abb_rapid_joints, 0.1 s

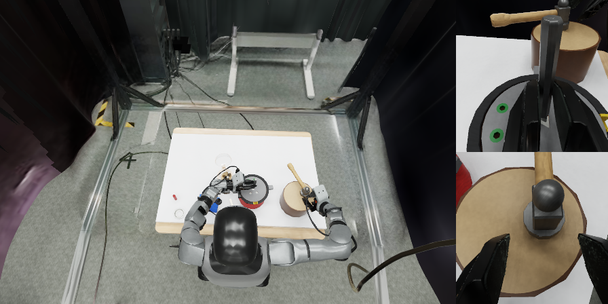R joints -18 -87 57 19 79 -6 30, 276 -329 149, 67 31 -68, 41 -91 -1, 57. L joints -45 13 -39 46 -24 -11 -51, 324 -83 164, 14 -97 -21, -99 -15 0, 11. Camera -124 22 1224, 50 1 -87, 2 -100 0
T_ROB_R: MoveAbsJ [-18.3,-86.7,57.2,18.6,79.1,-6.1,29.5], vmax, fine, tool0;
T_ROB_R: g_MoveTo 56.9;
T_ROB_L: MoveAbsJ [-45.5,12.9,-39.1,46.5,-24.4,-10.7,-50.6], vmax, fine, tool0;
T_ROB_L: g_MoveTo 11.0;

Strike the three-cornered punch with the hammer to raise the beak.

T_ROB_R: MoveAbsJ [-18.4,-86.4,57.1,19.2,79.0,-6.1,29.5], vmax, fine, tool0;
T_ROB_R: g_MoveTo 57.4;
T_ROB_L: MoveAbsJ [-45.7,12.4,-39.1,47.0,-24.3,-11.4,-50.6], vmax, fine, tool0;
T_ROB_L: g_MoveTo 0.0;
